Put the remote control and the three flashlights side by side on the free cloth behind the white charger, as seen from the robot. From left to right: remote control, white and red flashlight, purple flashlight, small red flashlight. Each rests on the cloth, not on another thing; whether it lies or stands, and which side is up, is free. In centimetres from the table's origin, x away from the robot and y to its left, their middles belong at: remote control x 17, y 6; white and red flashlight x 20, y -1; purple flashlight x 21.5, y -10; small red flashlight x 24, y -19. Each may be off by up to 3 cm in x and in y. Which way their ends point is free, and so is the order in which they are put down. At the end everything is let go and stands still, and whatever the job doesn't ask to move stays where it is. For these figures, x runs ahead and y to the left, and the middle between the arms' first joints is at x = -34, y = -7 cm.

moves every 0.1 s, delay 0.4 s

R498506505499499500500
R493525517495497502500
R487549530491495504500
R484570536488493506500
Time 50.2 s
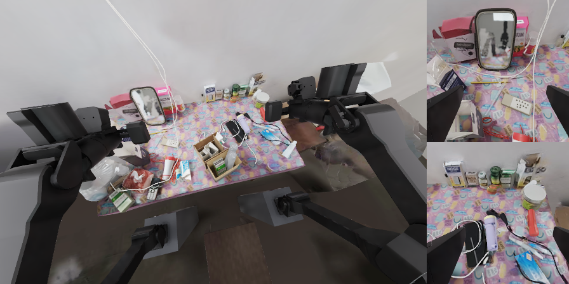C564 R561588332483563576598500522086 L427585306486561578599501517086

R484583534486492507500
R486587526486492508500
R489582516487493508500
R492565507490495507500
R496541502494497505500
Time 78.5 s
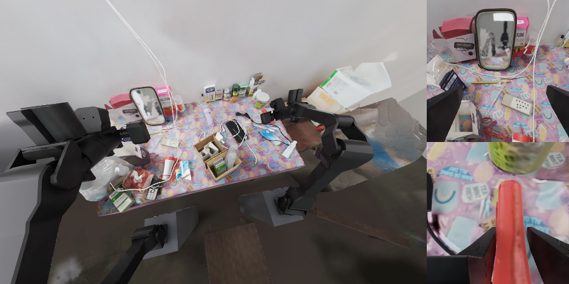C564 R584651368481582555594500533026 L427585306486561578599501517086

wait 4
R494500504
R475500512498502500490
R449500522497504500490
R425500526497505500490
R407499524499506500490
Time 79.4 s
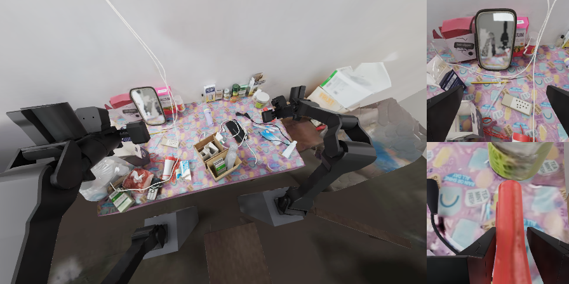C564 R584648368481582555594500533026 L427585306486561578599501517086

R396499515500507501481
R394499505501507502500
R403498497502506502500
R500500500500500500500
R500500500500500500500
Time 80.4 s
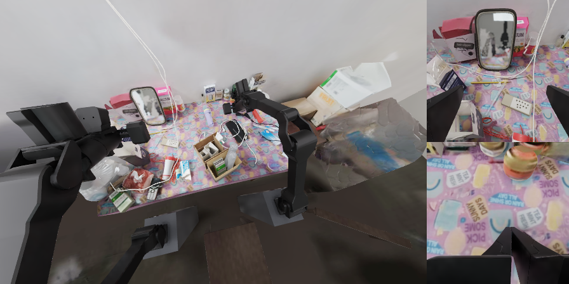C564 R530648380489583555598499520000 L427585306486561578599501517086

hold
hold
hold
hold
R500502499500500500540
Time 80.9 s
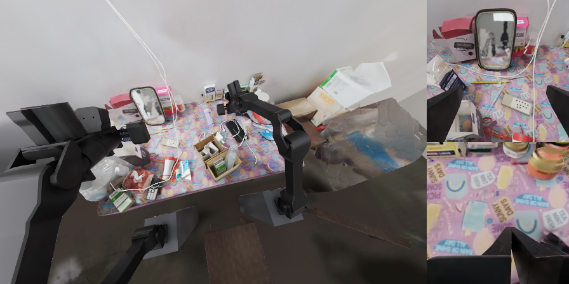C564 R525648379488583555598500521000 L427585306486561578599501517086

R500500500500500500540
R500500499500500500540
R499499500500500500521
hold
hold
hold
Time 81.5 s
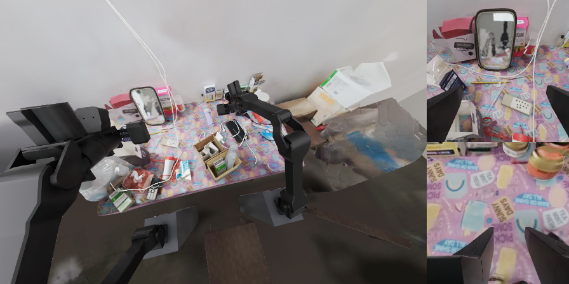C564 R525649379488583555598500521039 L427585306486561578599501517086

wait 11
R507500499
R528497499499498500500
R552494495499495499500
R571493489500493499500
R577494480500492499500
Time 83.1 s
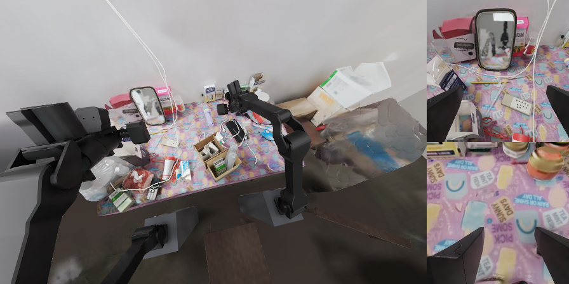C564 R526649378489583554598500520049 L427585306486561578599501517086

R575494473501492500500
R566495470503493500500
R550498472503494500500
R529498481502496500500
R510498492
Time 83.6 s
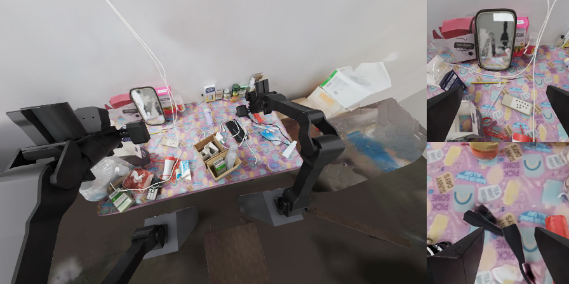C564 R555646373484584552596501529049 L427585306486561578599501517086

R501499498
hold
hold
hold
R499504504
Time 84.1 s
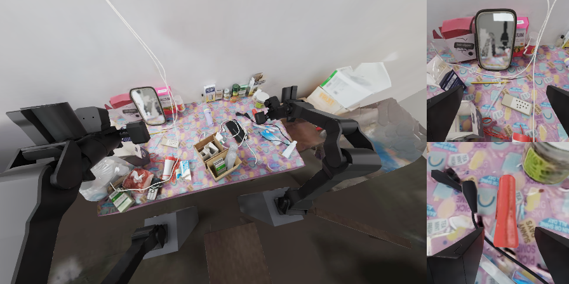C564 R573644363479582554593500536049 L427585306486561578599501517086

R497507507500502500500
R496510509500503500500
R497509508500503500500
R497507508501502500500
R498506507500502500500
R498506505
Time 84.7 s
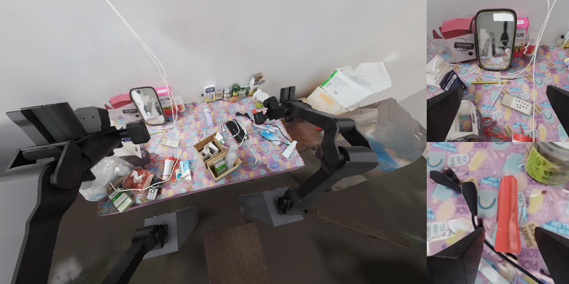C564 R572646365479582554594501535049 L427585306486561578599501517086

R499505505
R499506504
R499506504
R498504504
R499505504
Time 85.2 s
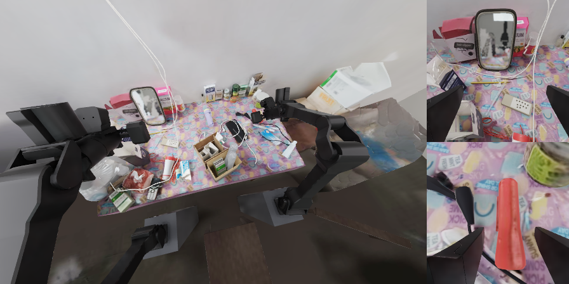C564 R570650368482582554595500532049 L427585306486561578599501517086

R500504503
R498504503
R499503503
R498503504
R500504504
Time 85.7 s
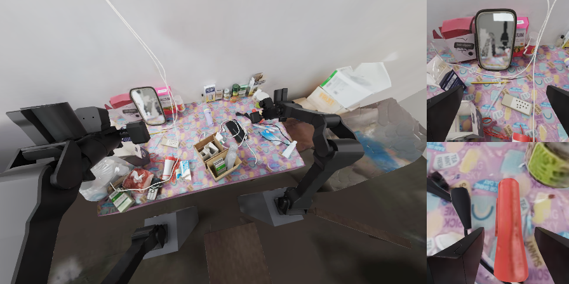C564 R570652369482582554595500532049 L427585306486561578599501517086

R499503503
R499504503
R499503503
R499504503
R500503504
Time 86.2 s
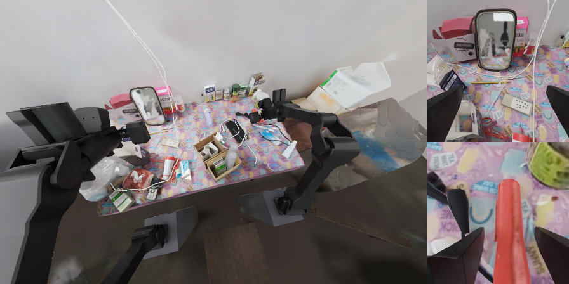C564 R570654371482582554595500532049 L427585306486561578599501517086

R500502502
hold
hold
hold
hold
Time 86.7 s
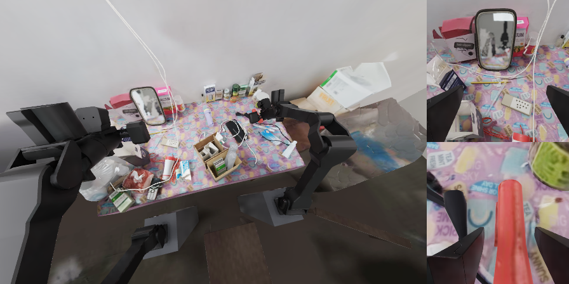C564 R569656372482582554595500532049 L427585306486561578599501517086

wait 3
R500500500500501500460
R500500500500501500460
R500500500500500500465
R500500500500500500475
R500500500500500500475
R500500500500500500475
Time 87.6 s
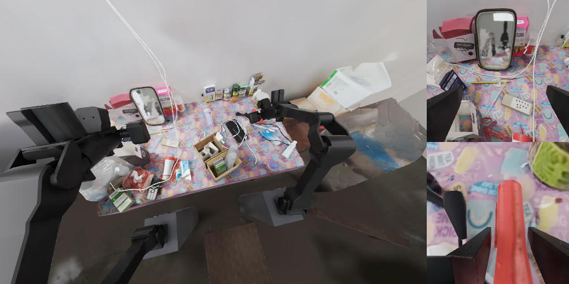C564 R569656372482582554595500531031 L427585306486561578599501517086

R500493500
R500488499
R500484500
R499484501
R500485500
R500484500
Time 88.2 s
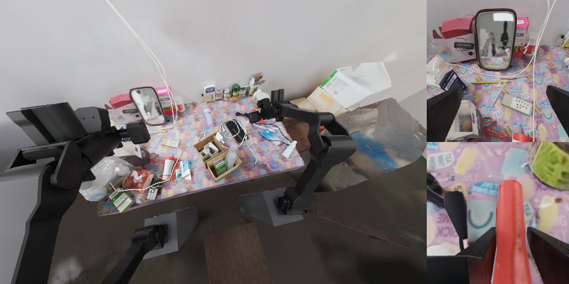C564 R569655372482582554595500531026 L427585306486561578599501517086

R500484500
R500490500
R500497500
hold
hold
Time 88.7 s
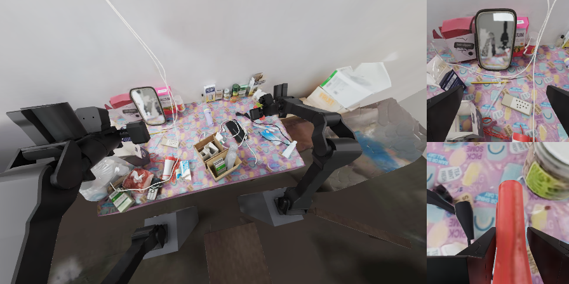C564 R569648372482582554595500531026 L427585306486561578599501517086

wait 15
R493500503
R476501509499501500490
R450502515498503500490
R427503516498505500490
R413504513499506501490
R409504506500507502490
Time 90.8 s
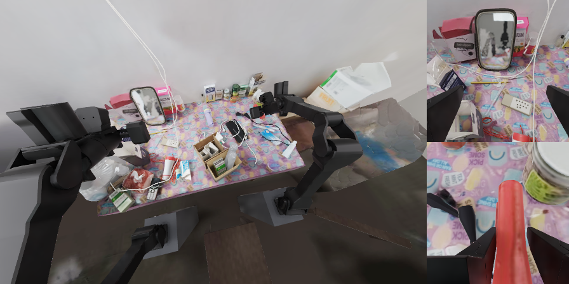C564 R567646373482582554595500531026 L427585306486561578599501517086

R414503499501506502490
R430503494501505501490
R456502494501503501490
R483502497
R498501500
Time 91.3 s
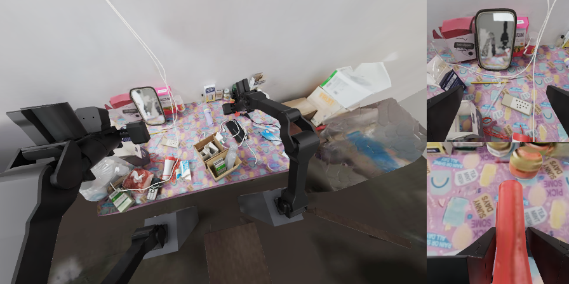C564 R529648379486583554597501523026 L427585306486561578599501517086

hold
hold
hold
hold
hold
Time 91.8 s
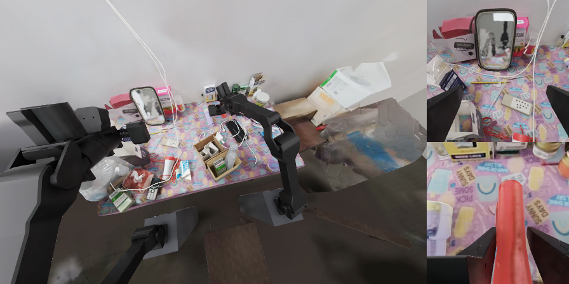C564 R514649377488582555598501519026 L427585306486561578599501517086

R500503500
R500506500
R500508500
R501507500
R500505500
R501505500
R500504500
R500505500
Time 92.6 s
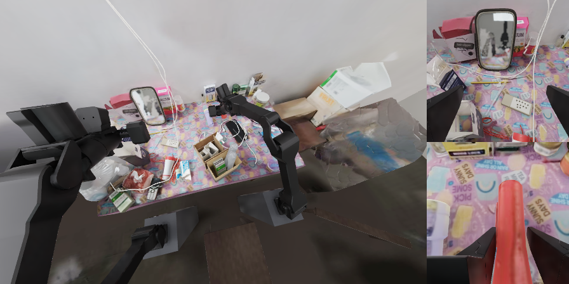C564 R514651377488582555598501519026 L427585306486561578599501517086

R500506500
R500505500
R500505500
R500505500
R501506500
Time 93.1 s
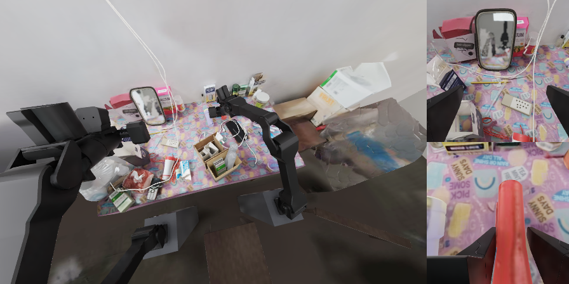C564 R514653377488582555598501519026 L427585306486561578599501517086

R500506500
R500504499
hold
hold
hold
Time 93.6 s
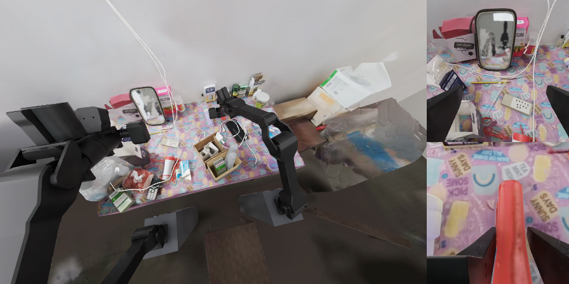C564 R514655377488582555598501519026 L427585306486561578599501517086

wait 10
R500501500500500500517
R500501500500500499517
R499499500500500500516
hold
hold
hold
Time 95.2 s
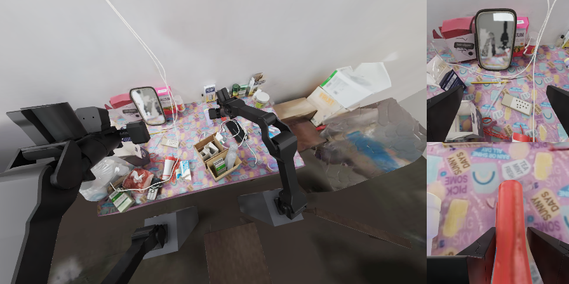C564 R514656377488582556598501519035 L427585306486561578599501517086

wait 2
R500495498
R501489496
R501486494
R501485494
R500486494
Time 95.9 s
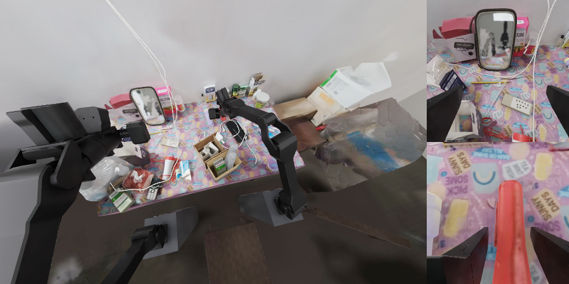C564 R513656377489582556598501519041 L427585306486561578599501517086

R501487495
R501486495
R501489497
R501495498
hold
